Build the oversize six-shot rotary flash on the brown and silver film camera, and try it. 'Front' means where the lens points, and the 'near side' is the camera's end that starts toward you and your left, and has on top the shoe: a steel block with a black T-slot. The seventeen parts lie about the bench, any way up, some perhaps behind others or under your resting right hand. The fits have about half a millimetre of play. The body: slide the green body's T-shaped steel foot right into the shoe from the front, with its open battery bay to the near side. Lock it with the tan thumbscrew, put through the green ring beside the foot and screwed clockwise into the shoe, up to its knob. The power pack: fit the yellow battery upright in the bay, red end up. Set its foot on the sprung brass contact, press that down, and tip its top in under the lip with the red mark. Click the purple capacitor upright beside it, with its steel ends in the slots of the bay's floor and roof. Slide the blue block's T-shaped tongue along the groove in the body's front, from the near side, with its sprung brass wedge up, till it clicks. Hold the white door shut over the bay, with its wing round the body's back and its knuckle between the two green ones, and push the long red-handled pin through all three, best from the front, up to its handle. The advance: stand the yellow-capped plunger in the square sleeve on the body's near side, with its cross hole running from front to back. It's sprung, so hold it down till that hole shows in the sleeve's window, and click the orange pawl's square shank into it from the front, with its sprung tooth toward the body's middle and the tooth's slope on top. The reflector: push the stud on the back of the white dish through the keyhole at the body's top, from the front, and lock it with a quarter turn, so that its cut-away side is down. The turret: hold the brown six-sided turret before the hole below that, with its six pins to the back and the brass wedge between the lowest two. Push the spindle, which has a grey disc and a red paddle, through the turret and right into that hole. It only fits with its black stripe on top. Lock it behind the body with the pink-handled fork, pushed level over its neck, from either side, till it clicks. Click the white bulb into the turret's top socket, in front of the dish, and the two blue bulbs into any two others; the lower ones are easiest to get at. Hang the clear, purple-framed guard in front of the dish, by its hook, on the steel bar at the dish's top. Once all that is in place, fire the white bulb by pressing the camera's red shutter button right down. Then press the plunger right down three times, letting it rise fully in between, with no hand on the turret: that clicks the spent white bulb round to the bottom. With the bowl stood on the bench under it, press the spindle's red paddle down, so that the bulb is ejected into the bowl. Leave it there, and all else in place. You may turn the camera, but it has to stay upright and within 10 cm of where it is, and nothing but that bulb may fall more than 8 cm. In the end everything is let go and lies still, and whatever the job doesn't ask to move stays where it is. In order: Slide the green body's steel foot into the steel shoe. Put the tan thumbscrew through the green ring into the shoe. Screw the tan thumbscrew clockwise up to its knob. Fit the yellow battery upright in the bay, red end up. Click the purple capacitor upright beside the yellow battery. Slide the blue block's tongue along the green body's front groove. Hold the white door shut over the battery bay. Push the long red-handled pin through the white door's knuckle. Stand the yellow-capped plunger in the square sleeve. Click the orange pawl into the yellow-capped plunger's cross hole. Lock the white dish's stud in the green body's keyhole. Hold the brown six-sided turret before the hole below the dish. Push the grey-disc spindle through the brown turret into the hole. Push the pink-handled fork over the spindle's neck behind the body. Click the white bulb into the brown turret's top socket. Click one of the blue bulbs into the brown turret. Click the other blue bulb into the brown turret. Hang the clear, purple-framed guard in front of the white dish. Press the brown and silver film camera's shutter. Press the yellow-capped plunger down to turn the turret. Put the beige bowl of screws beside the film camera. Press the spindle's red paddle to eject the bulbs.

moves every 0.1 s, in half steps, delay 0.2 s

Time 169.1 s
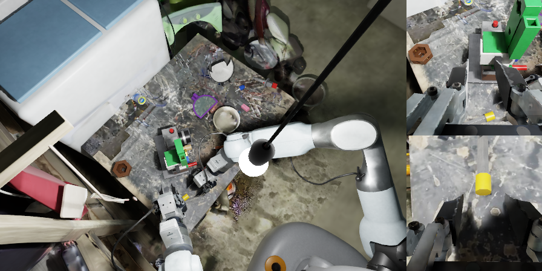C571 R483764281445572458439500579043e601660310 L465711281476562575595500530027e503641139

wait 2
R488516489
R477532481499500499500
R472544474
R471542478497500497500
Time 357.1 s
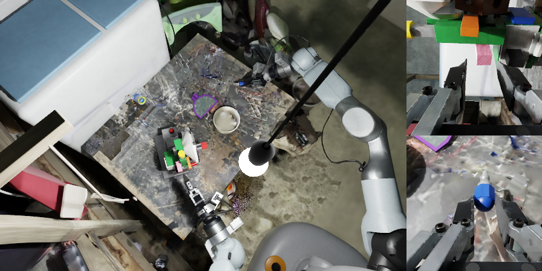C571 R540764406426568504506501600020e632685321 L478727292447500585502600501031e497656169

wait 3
R520476464496506510490 L484476474
R540452428491512522490 L469450449
R535446407487510526490 L461444445
R508458404487506523490 L473458456
R499454414489506523490 L477464460e519458460
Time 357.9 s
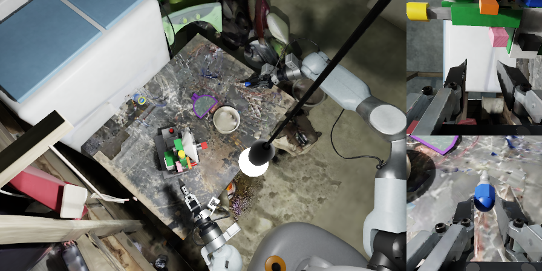C571 R549758398421561508514505599020e648683318 L473719285447500585502600501031e498651163

R501468443493504516490 L484474471e518466478
R500472442492504517490 L494490486
R499462436492508520490 L498502496
R503460426489510523490
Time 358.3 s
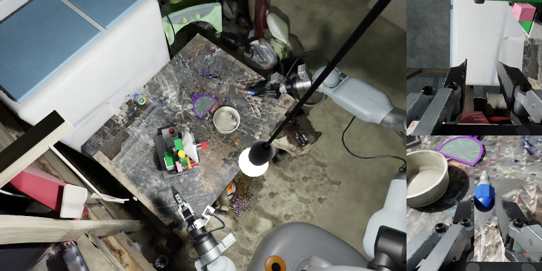C571 R550752387415552509518512598020e669689311 L470714279447500585502600501031e501645157

R494464445495504517490
R491462445495504517490
R494460439494510521490
R495462424491512524490
